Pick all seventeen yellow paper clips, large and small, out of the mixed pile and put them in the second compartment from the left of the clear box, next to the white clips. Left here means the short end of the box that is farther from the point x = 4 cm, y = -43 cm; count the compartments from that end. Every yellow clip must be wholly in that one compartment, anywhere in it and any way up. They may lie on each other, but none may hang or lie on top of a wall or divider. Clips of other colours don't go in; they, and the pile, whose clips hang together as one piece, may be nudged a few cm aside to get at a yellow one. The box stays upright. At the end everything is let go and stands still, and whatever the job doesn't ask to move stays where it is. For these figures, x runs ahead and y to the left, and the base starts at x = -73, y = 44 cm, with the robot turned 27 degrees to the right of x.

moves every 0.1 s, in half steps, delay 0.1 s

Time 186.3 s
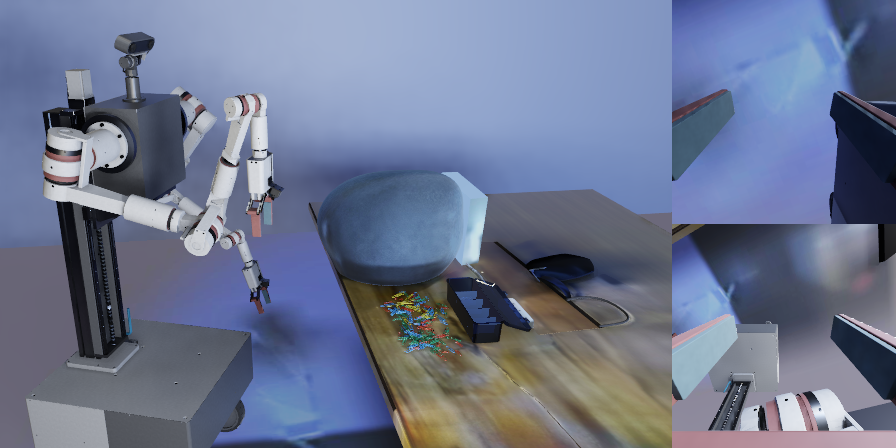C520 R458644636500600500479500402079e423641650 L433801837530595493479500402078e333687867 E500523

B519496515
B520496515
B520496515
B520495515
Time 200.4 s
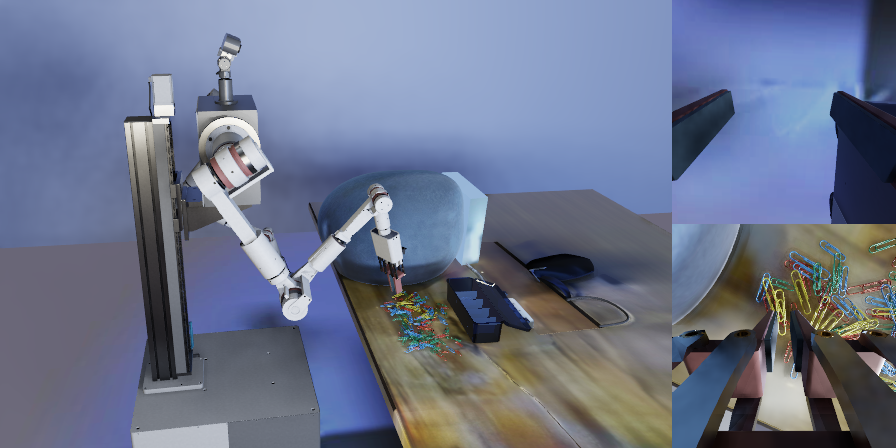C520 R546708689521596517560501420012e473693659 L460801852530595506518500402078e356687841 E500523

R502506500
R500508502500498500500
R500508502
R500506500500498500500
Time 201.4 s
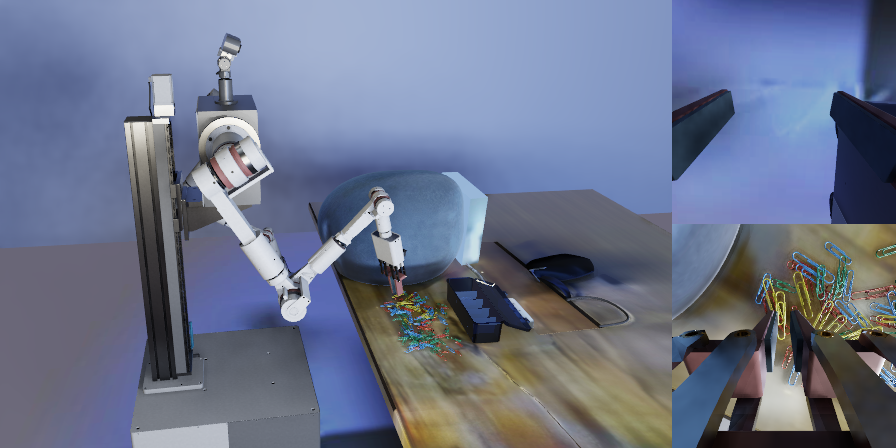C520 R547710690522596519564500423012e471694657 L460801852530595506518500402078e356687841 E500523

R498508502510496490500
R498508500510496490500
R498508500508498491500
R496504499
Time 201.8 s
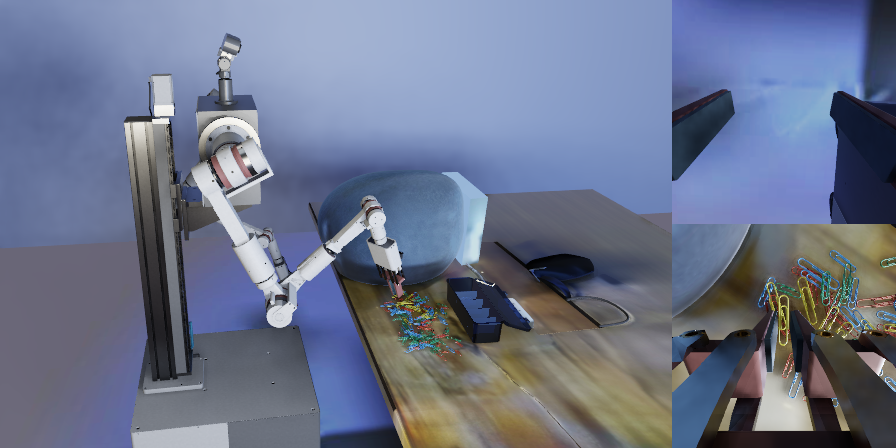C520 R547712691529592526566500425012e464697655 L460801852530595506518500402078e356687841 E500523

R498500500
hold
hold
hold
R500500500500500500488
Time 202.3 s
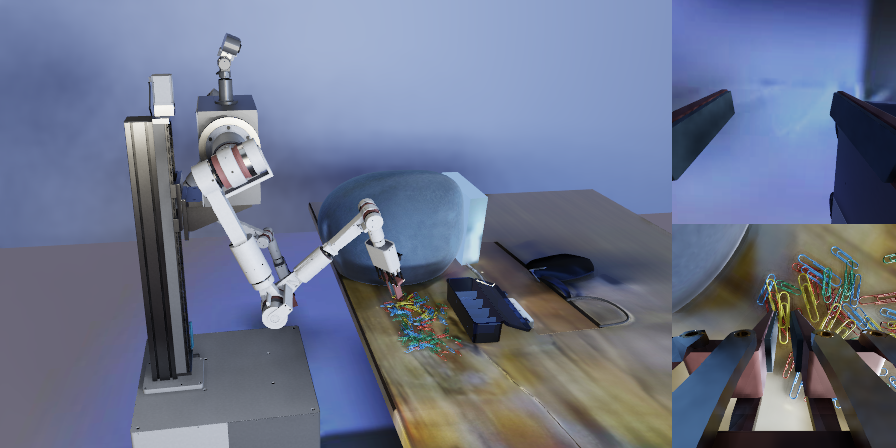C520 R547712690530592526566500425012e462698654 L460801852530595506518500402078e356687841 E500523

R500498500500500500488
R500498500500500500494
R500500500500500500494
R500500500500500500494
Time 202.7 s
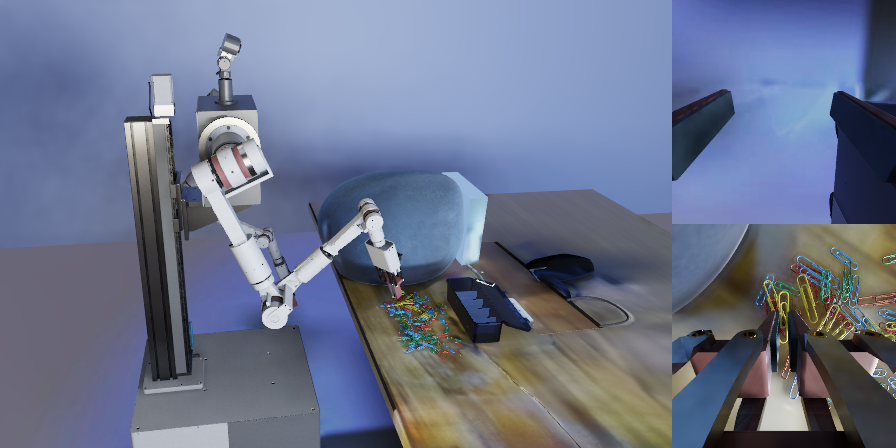C520 R547712690530592527566500425007e462697655 L460801852530595506518500402078e356687841 E500523

R500478500
R500458500
R504472501
R502492500
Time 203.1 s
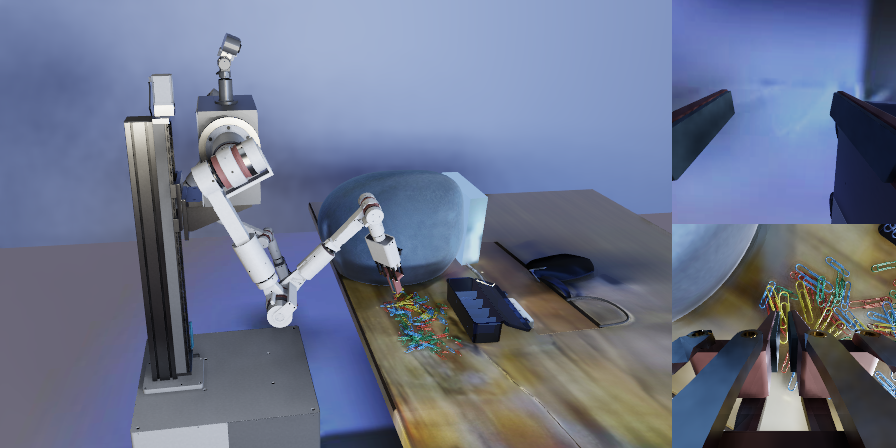C520 R547708690530592527567500425007e465697655 L460801852530595506518500402078e356687841 E500523

hold
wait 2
R511496496500498502494
R522494492497498504494
R526494489495500503494
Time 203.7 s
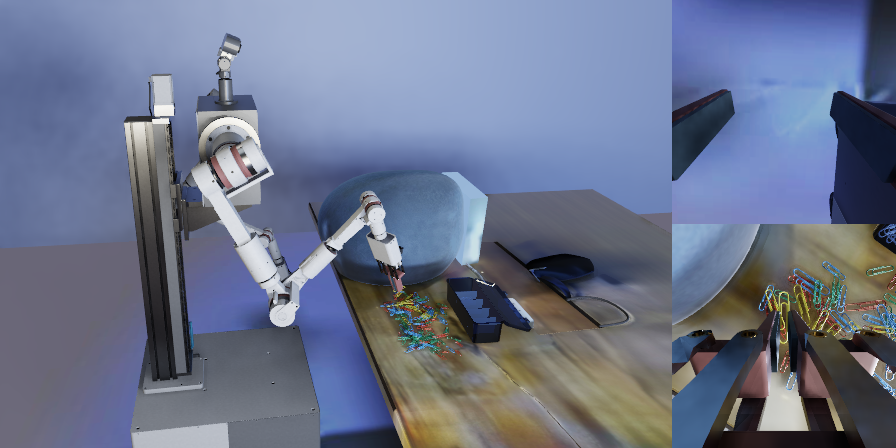C520 R548707690529592527567501426007e467696655 L460801852530595506518500402078e356687841 E500523

R526494489495500503494
R526494489
R526494490497498504494
R526494490495498505494
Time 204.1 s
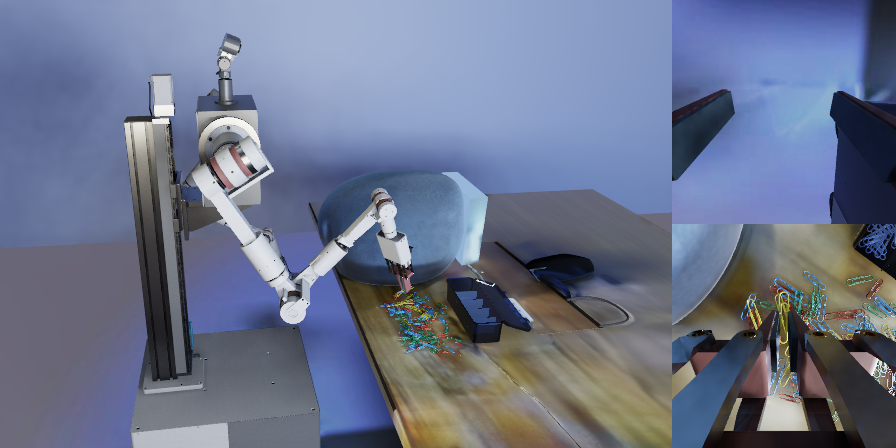C520 R554706688526593524567500426007e474693655 L460801852530595506518500402078e356687841 E500523

R519494493
R518490493498500502494
R520486491497498504494
R524484490495498503494
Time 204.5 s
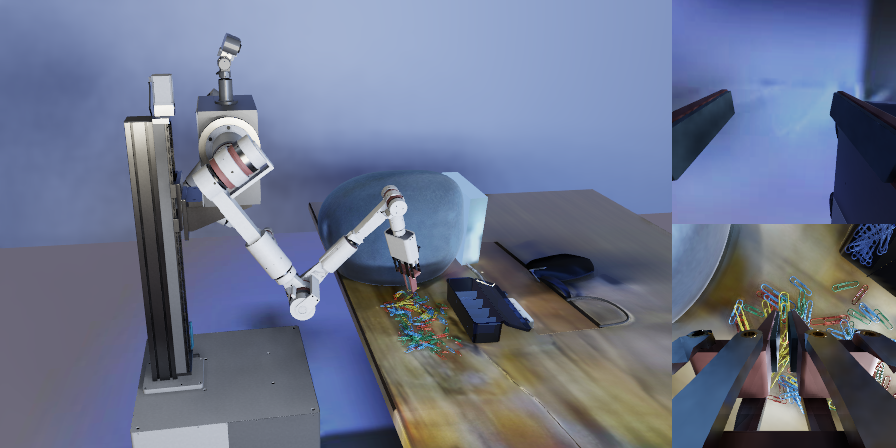C520 R557705686524595522567501426007e480691654 L460801852530595506518500402078e356687841 E500523

R524484490
R524484492497500504494
R522484490495498503494
R524482490496498501494
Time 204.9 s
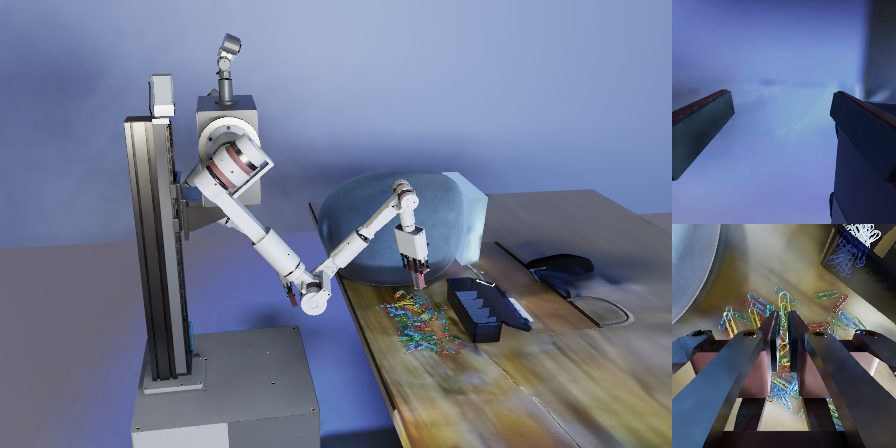C520 R563702684521596520568500427007e488687654 L460801852530595506518500402078e356687841 E500523

R516488493
R540472483493498507494
R570452472487496514494
R583442468487496514494
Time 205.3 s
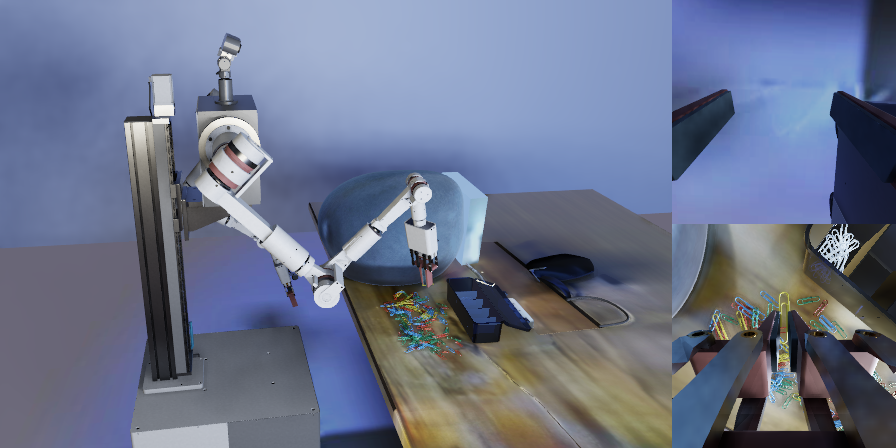C520 R570697681515598515569500428007e498680653 L460801852530595506518500402078e357687841 E500523

R583440468488496512494
R546464482493498505494
R511488496
hold
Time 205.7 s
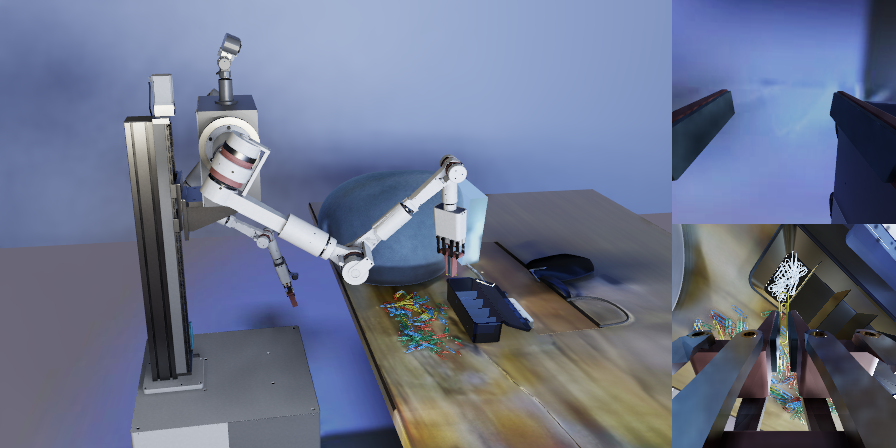C520 R583688676509599509571500429007e514666652 L460801852530595506518500402078e356687841 E500523

hold
hold
R511504496497500504494
R520510491493500507494
R522512492493498507494
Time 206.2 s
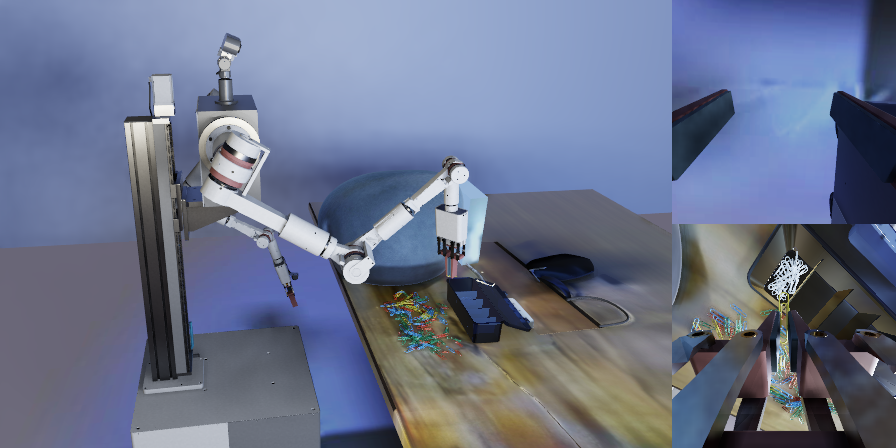C520 R584690675507600507571500430007e514665652 L460801852530595506518500402078e356687841 E500523

R522512492495498505494
R522510490495500505494
R520510491493498507494
R520512491493498507494
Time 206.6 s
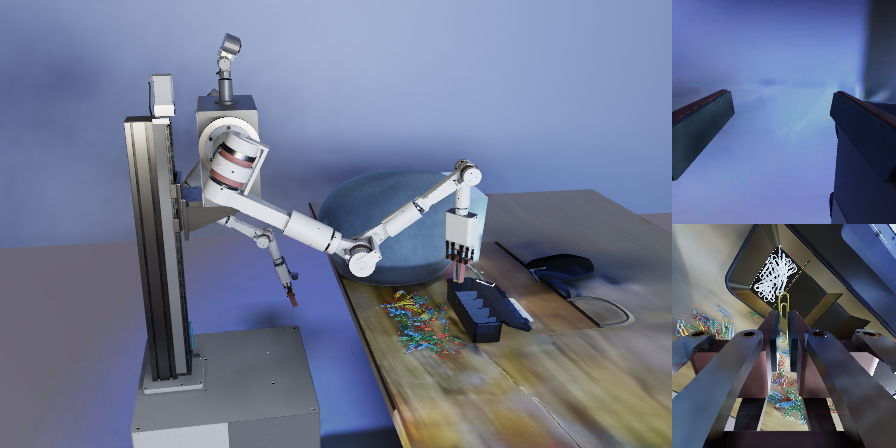C520 R588692674503600503572500430007e517661652 L460801852530595506518500402078e356687841 E500523

R518510493495500505494
R509514497
R502522500
R500526500
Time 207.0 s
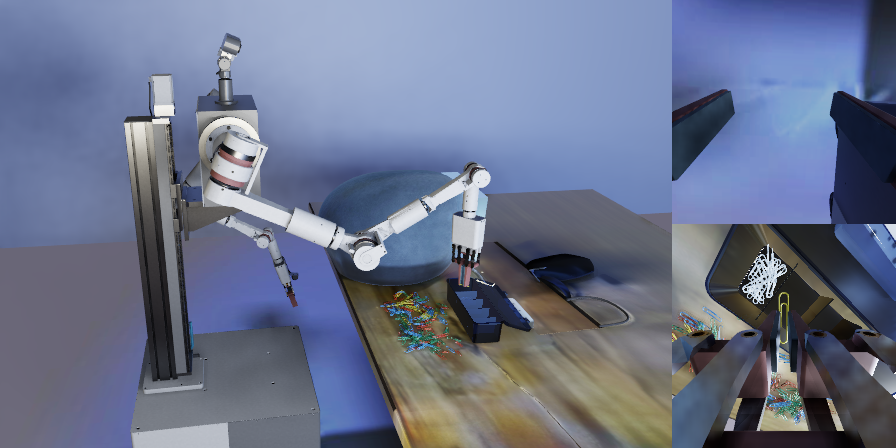C520 R592696672499600500572500431007e520658653 L460801852530595506518500402078e356687841 E500523

R500526498
R500526498
R500528500e488512510
R500528500e488512512
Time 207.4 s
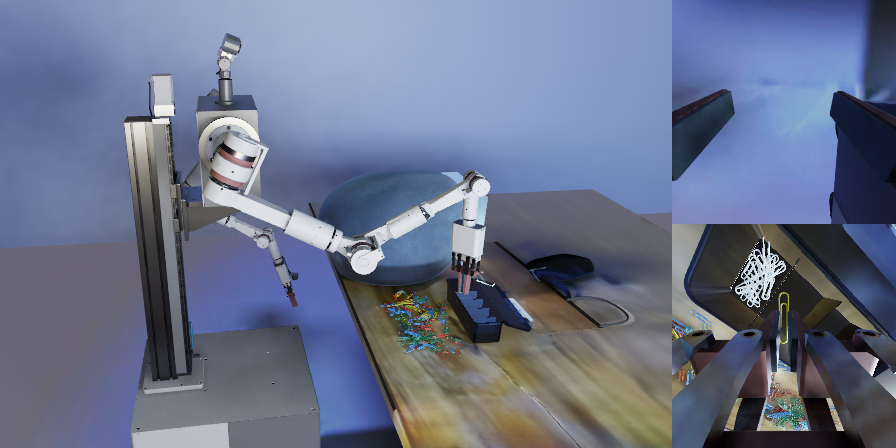C520 R592702671499600499572500431007e518660653 L460801852530595506518500402078e356687841 E500523

R500526502
R500526500
R498524500
R498512502500500500514
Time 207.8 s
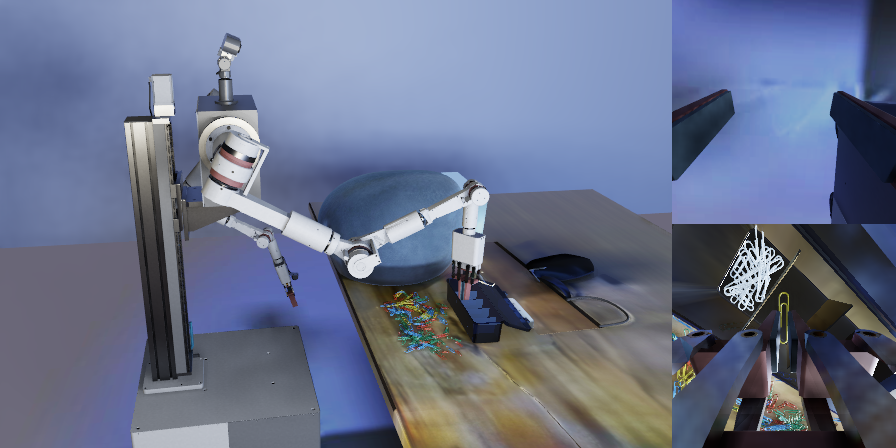C520 R592707671499600499572500431007e516662654 L460801852530595506518500402078e356687841 E500523

R500500500500500500510
R500450500
R500402500500500500493
R495432495500494498492
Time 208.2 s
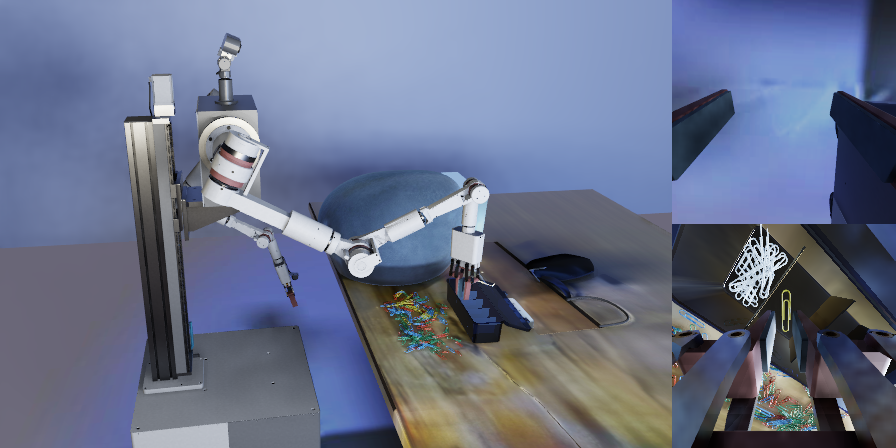C520 R591702672498600499572501431015e517662654 L460801852530595506518500402078e356687841 E500523

R484478489498488498495
R476496487498488500500
R478496488498488500500
R478494486498486500500
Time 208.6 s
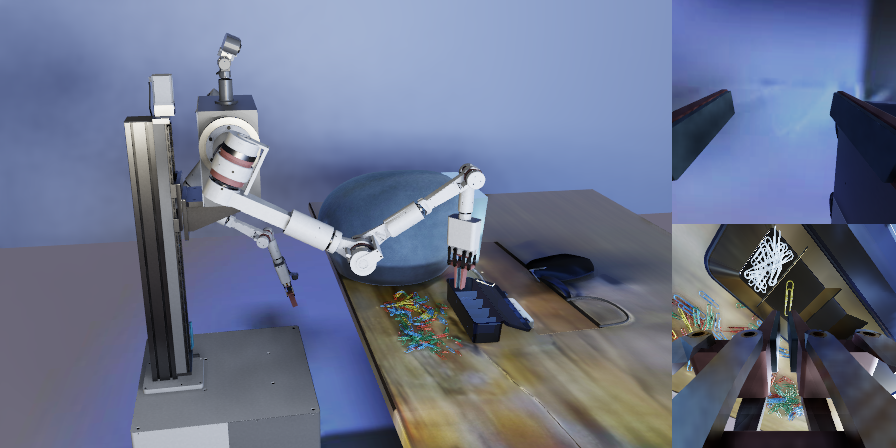C520 R588696670499600498578499437007e518661652 L460801852530595506518500402078e356687841 E500523

R485496491498492500500
R485500491498492500500e491510502
R478500488498488502500
R476502487498488502500
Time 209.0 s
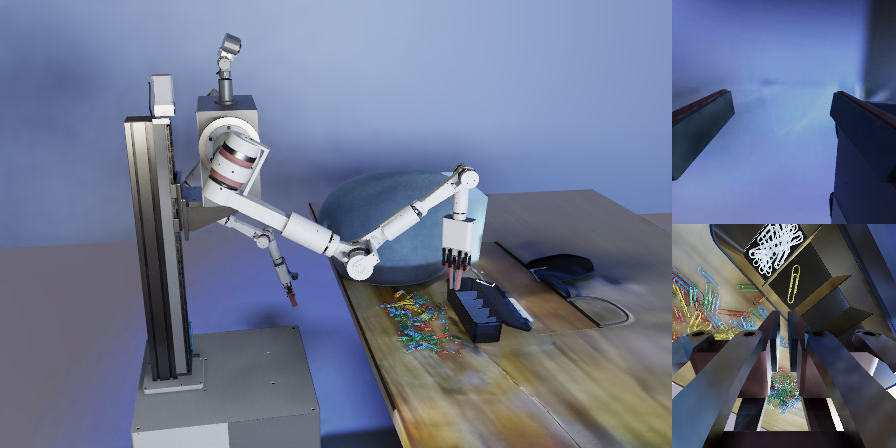C520 R585695668500600497582498443007e516663651 L460801852530595506518500402078e356687841 E500523

R476502487498486500500
R476504487498486500500
R484502489498492500500
R484504489498492500500
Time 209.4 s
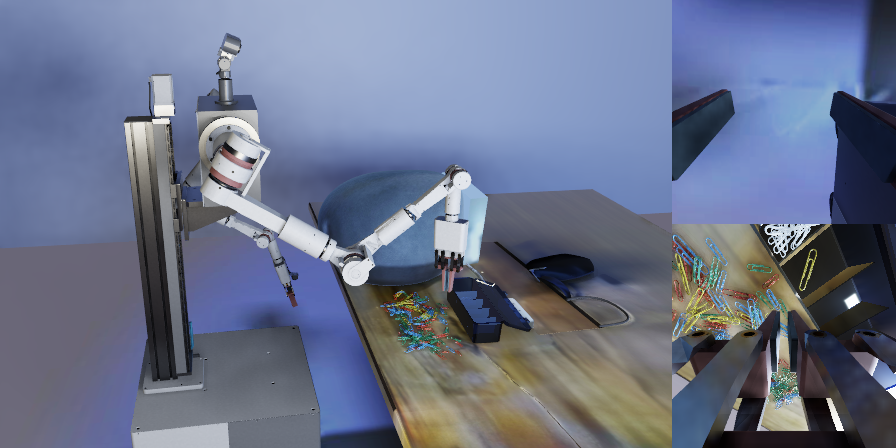C520 R579696665500600495588498452007e513667648 L460801852530595506518500402078e356687841 E500523

R479508490498488500500
R478512488498486502500
R476512487498486502500
R478510488498488500500
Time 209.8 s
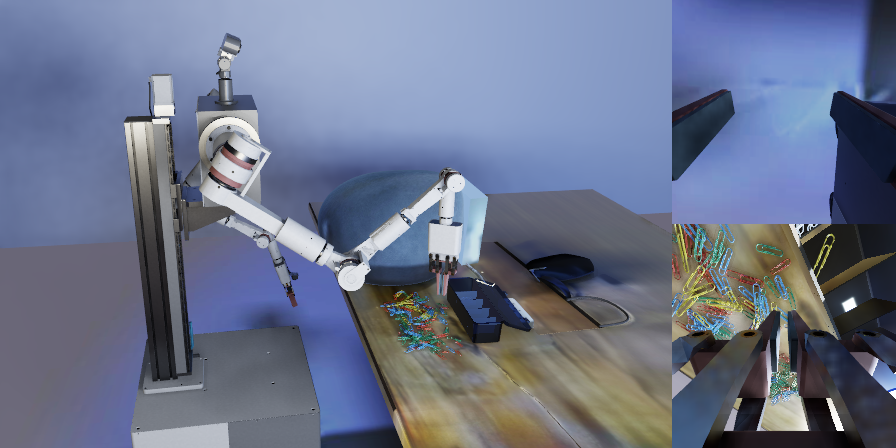C520 R574698663500600494592498461007e511670645 L460801852530595506518500402078e356687841 E500523

R483508491498492500500
R481508491498490500500
R478510488498486500500
R478512486498488502500
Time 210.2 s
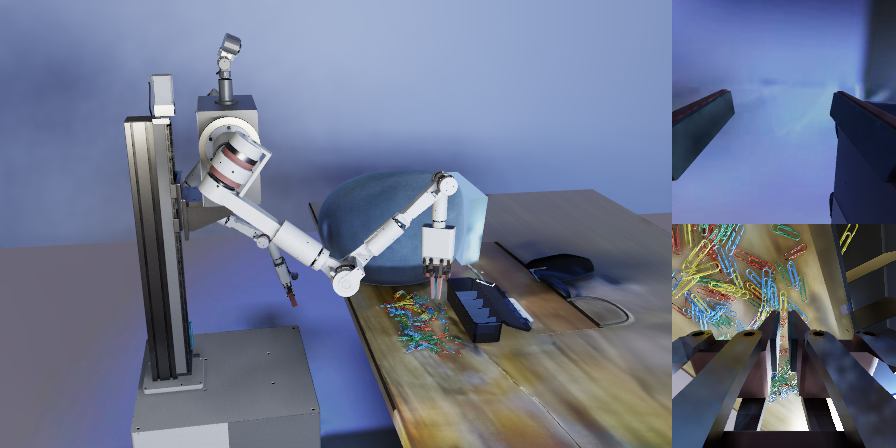C520 R570700661501600493595497469007e507673642 L460801852530595506518500402078e356687841 E500523

R478510488498488502500
R478510488498486500500
R483508491498490500500
R481508490498490500500
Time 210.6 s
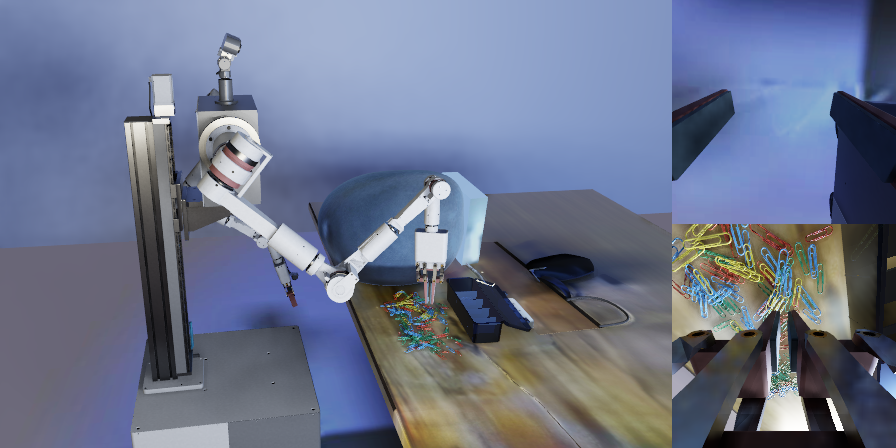C520 R566702658501600491598497478007e504676638 L460801852530595506518500402078e356687841 E500523

R477510490498486500500
R478510488496484501500
R478510488496484501500
R482508489498488500500
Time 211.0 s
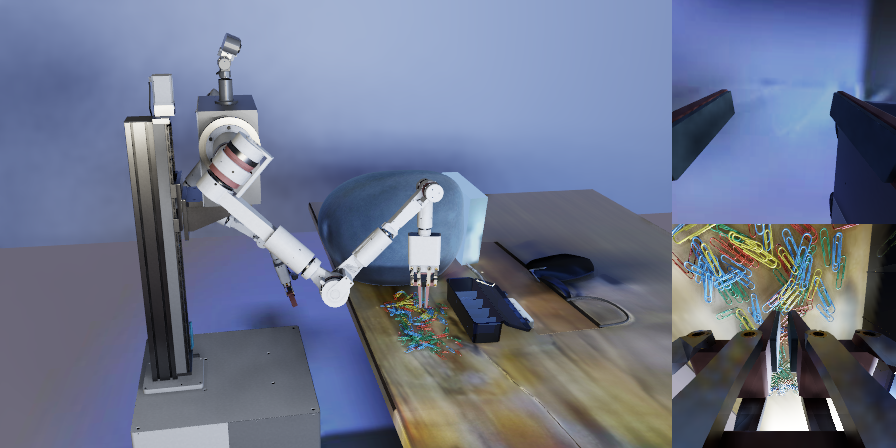C520 R561704656502599489599497489007e501679635 L460801852530595506518500402078e356687841 E500523

R483508491498486500500
R485506491498484500500
R485506491498486502500
R485506491496486501500
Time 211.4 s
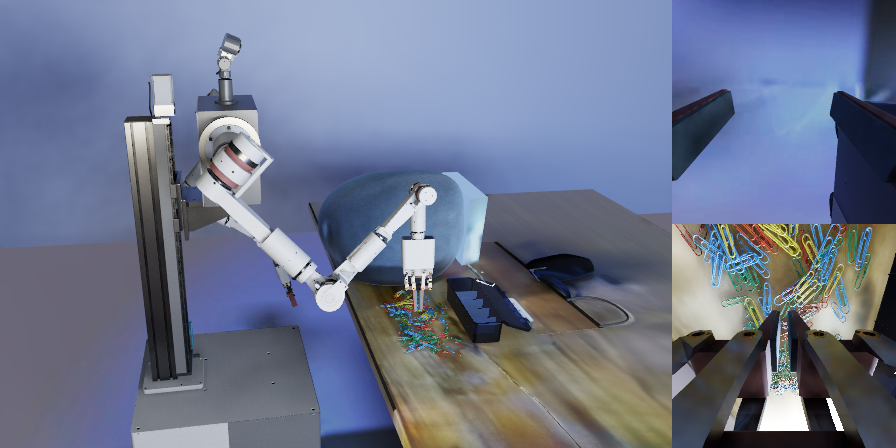C520 R558706654503599488600497501007e498681631 L460801852530595506519500402078e356687841 E500523

R487504494498488500500
R489504494498488500500
R491504494496486499500
R491504494498486500500
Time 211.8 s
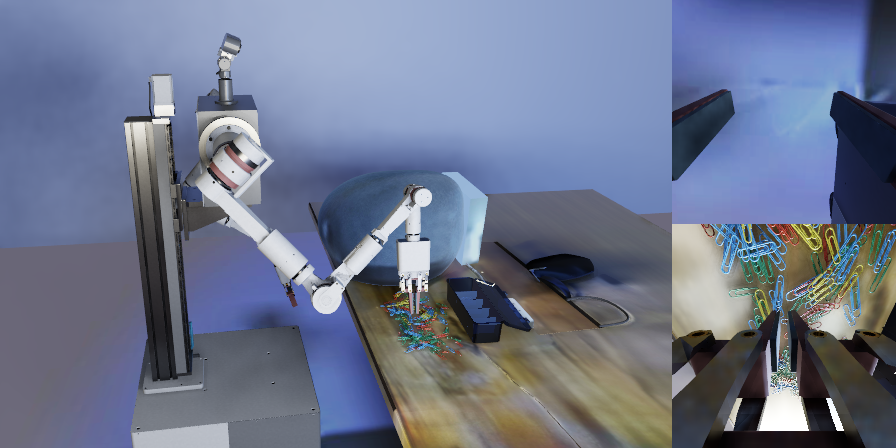C520 R555707653504599486599498511007e496682628 L460801852530595506519500402078e356687841 E500523

R491504494498486500500
R493504495498488502500
R494502497498492502500
R496502497498490500500
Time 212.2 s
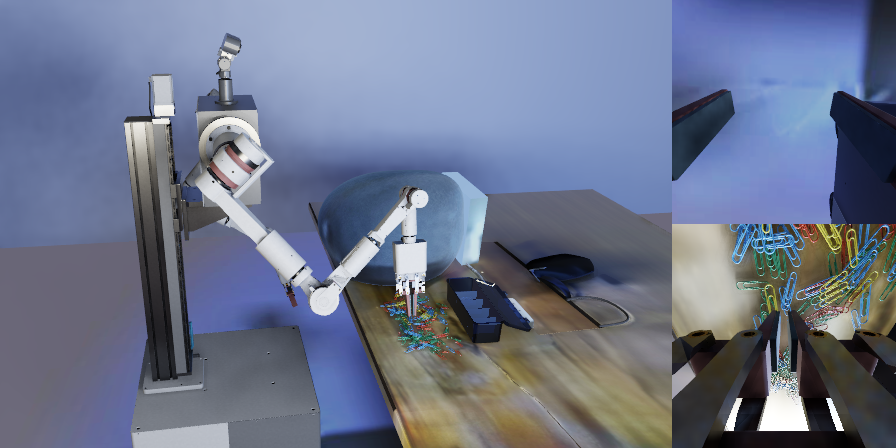C520 R553708652505599485598498520007e494682626 L460801852530595506519500402078e356687841 E500523

R494502497498486500500
R492502497498484500500
R494504497498484500500
R494504497498488500500
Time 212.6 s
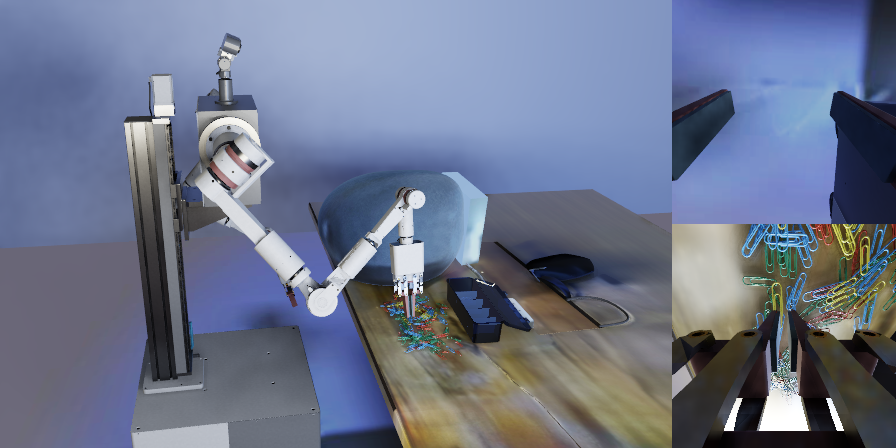C520 R552708651506599484595499531007e493683624 L460801852530595506519500402078e356687841 E500523

R496504497
R498506498498500502500
R498506500
R500506502500502500500
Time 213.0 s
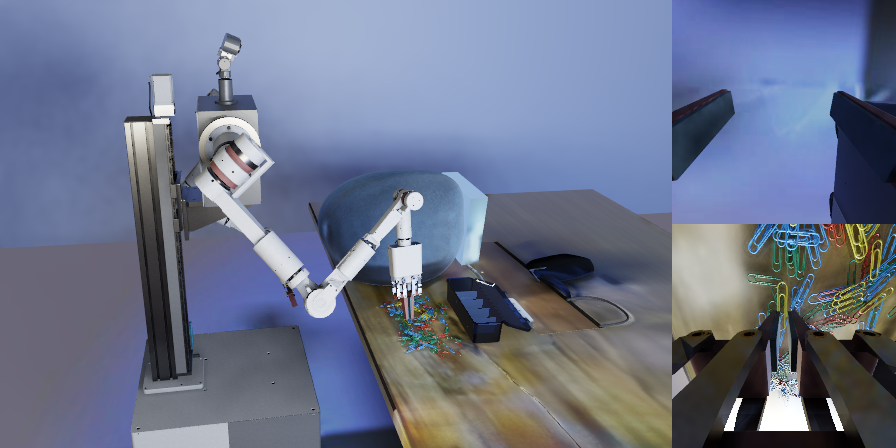C520 R551710651507598483594499535007e492683622 L460801852530595506519500402078e356687841 E500523

R500506500
hold
hold
hold
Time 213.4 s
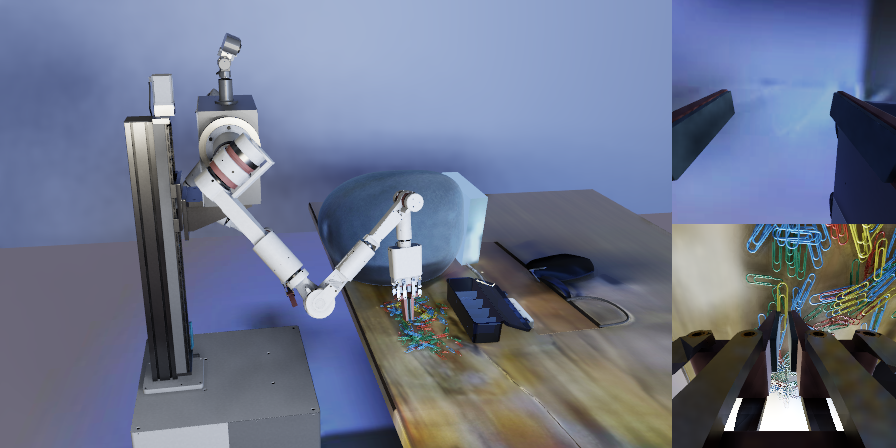C520 R552711651507598483594499535007e492683622 L460801852530595506519500402078e356687841 E500523

hold
R500502498
R501506496500504500500
R499506496
R498506498502502500500
R500506498
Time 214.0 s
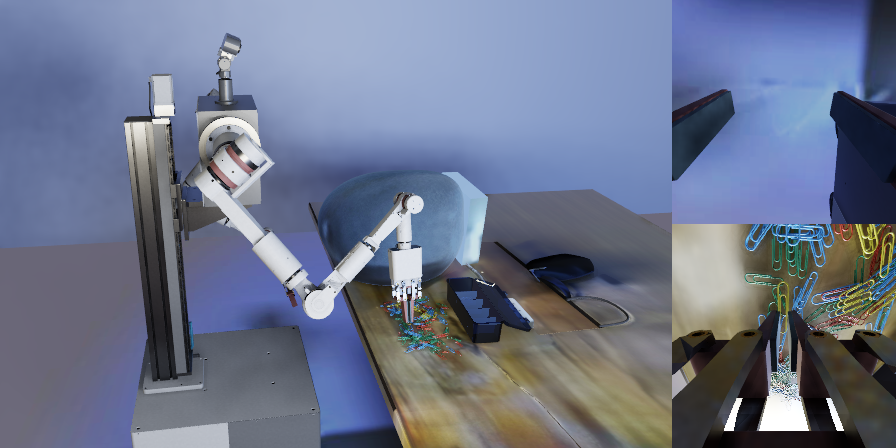C520 R551712651506598483594499533007e491684622 L460801852530595506519500402078e356687841 E500523

R501506496
hold
hold
hold
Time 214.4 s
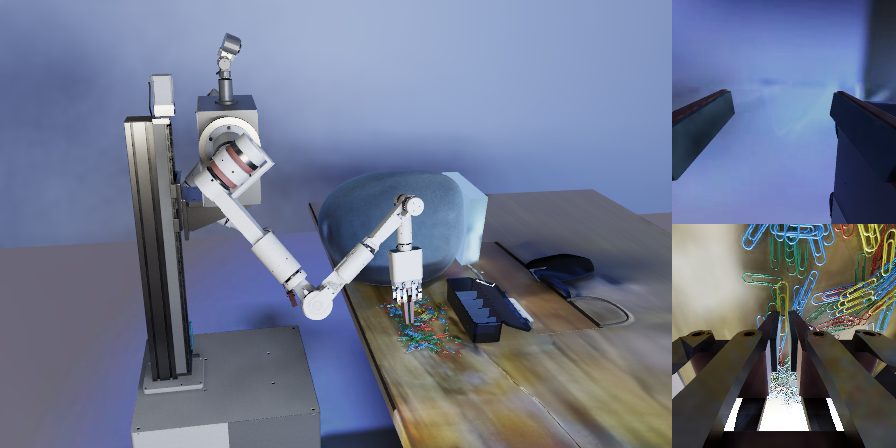C520 R552713650506599484595499533007e490684622 L460801852530595506519500402078e356687841 E500523

hold
R500500500500502500493
R500500500500502500493
hold
hold
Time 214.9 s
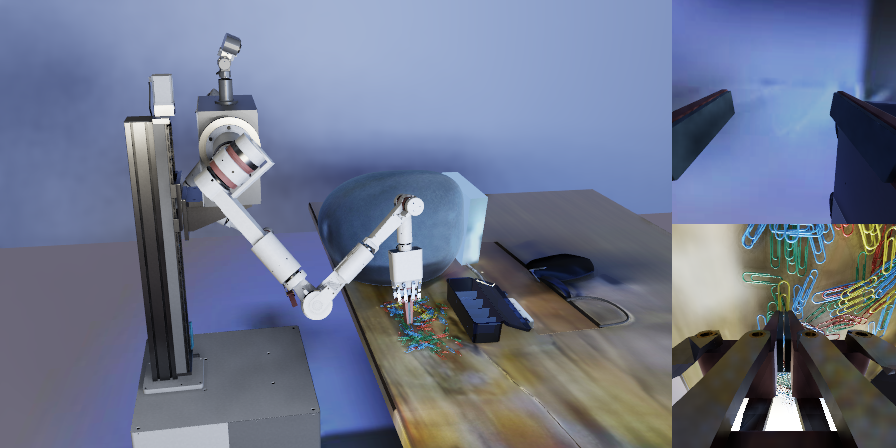C520 R552713650506599484595499532001e490684622 L460801852530595506519500402078e356687841 E500523

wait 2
R500480500
R500458500
R502472500
R502492500
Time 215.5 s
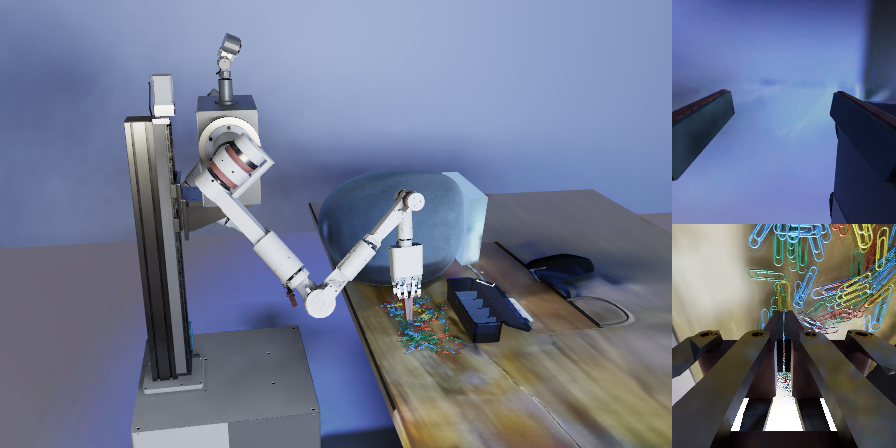C520 R551709650506598484595500531001e492683622 L460801852530595506519500402078e356687841 E500523

hold
hold
R511496506502512498508
R523494510504522499500
R522494512506522499500
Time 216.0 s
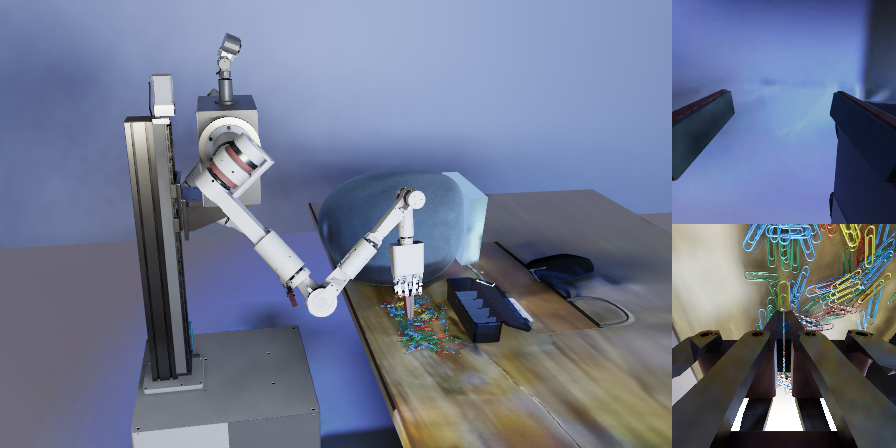C520 R552708650506599484596499528001e493683623 L460801852530595506518500402078e356687841 E500523

R520494514507522497500
R522492512507524497500
R520492512505522497500
R520490512505522497500
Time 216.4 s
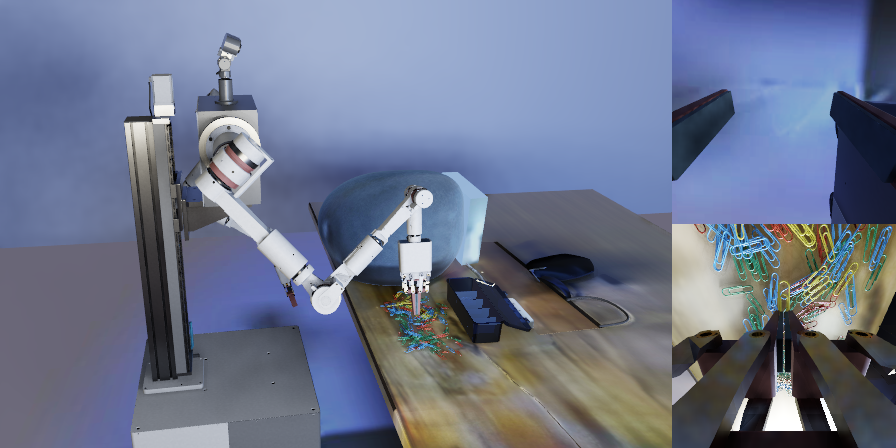C520 R557707653505599488599496510001e496682628 L460801852530595506518500402078e356687841 E500523

R520486512507526497500
R518486511506524499500
R522484514507526497500
R528478515507532495500
